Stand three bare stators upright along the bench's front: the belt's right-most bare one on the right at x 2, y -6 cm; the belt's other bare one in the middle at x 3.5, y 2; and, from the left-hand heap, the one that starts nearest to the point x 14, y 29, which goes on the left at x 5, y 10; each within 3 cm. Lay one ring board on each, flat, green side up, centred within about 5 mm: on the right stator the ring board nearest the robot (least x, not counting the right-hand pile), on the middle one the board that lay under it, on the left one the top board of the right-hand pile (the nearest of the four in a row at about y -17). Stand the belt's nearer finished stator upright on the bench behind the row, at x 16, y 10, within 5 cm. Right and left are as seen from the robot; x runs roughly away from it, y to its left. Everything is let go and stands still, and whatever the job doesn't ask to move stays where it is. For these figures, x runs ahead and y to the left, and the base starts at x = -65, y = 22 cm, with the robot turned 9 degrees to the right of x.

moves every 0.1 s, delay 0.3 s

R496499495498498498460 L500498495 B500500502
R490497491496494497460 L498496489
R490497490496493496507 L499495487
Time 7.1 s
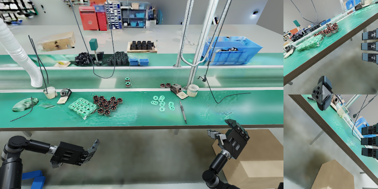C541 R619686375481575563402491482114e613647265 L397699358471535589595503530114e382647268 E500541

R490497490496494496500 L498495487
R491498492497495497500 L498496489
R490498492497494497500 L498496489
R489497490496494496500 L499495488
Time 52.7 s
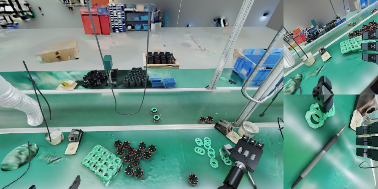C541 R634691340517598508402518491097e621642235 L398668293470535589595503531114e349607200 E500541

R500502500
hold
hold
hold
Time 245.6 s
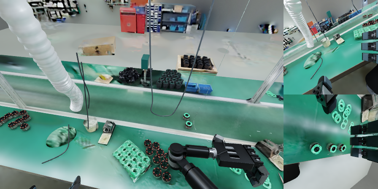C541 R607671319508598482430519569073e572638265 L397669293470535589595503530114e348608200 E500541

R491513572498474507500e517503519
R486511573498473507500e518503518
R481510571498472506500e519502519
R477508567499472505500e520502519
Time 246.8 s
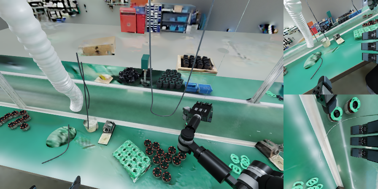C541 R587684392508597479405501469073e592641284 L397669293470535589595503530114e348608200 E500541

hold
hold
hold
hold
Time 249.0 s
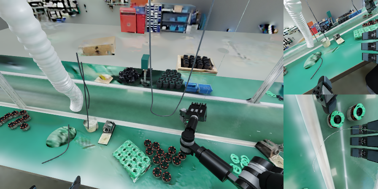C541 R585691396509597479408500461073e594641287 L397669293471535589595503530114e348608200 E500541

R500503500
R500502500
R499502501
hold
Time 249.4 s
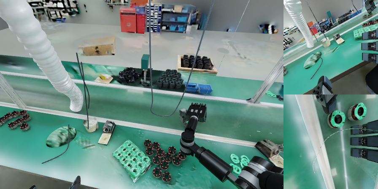C541 R585692396509597479408500461073e594641287 L397669293471535589595503530114e348608200 E500541

hold
hold
hold
hold
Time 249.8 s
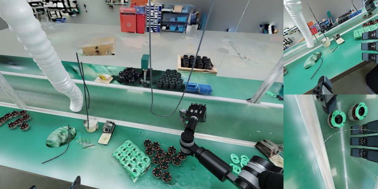C541 R585693396509597479408500461073e594641287 L397669293471535589595503530114e348608200 E500541

R499503499
R498506498
R498505498
R499504499
R500505500
R500505500
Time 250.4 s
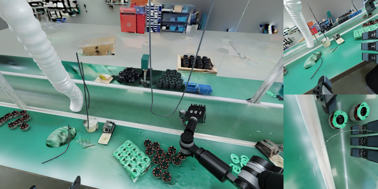C541 R584695395509597479408500461073e594641287 L397669293471535589595503530114e348608200 E500541

R500504500
R500502500
R500502500
R500503500
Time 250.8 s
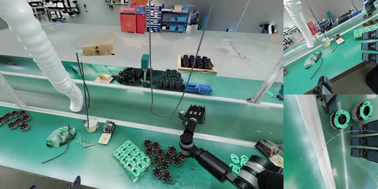C541 R584697395509597479408500461073e593640287 L397669293471535589595503530114e348608200 E500541

R500503500
R500503500
R500503500
R500503500
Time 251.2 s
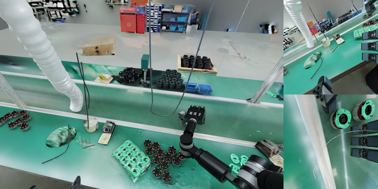C541 R584698395509597479408500461073e593640287 L397669293471535589595503530114e348608200 E500541

R500502500
R500502500
R499502500
R499503500
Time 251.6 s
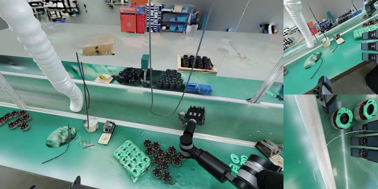C541 R584699395509597479408500461073e593640288 L397669293471535589595503530114e348608200 E500541

R500502500
R500502500
R500503500
R500503500
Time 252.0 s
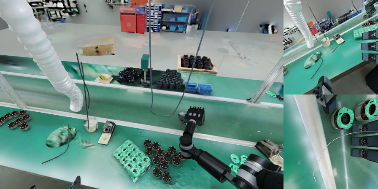C541 R584700395509597479408500461073e592640288 L397669293471535589595503530114e348608200 E500541

hold
hold
hold
hold
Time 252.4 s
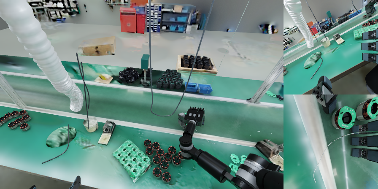C541 R584701395509597479408500461073e592640288 L397669293471535589595503530114e348608200 E500541

hold
R500499500500500500460
R500499500500500500460
hold
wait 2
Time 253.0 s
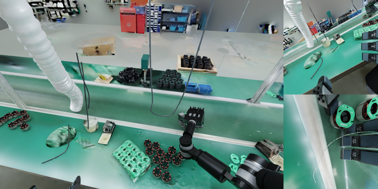C541 R584701395509597479408501461034e592640288 L397669293471535589595503530114e348608200 E500541

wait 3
R500495500
R500490500
R500487500
R500486500
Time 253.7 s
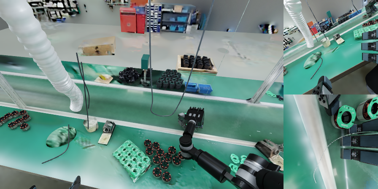C541 R584701395510597479408501461033e592640288 L397669293471535589595503530114e348608200 E500541

R500486500
R500486500
R500489500
R500489500
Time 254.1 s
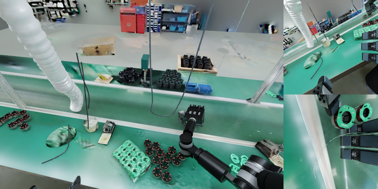C541 R583695395510597479408500461033e593640287 L397669293471535589595503530114e348608200 E500541

R501487500
R500486500
R500487500
R500488500
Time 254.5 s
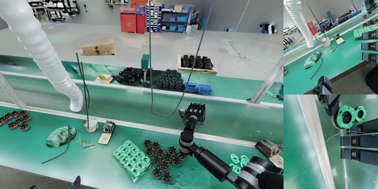C541 R583690395509597479408500461033e593641286 L397669293471535589595503530114e348608200 E500541

R500488500
R500487500
R500487500
R500486501
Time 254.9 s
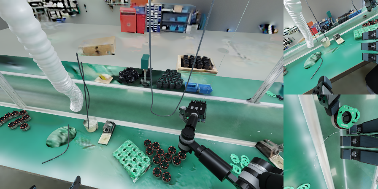C541 R583685395509597479408500461033e594641286 L397669293471535589595503530114e348608200 E500541

R500486500
R500486500
R500488500
R500494500
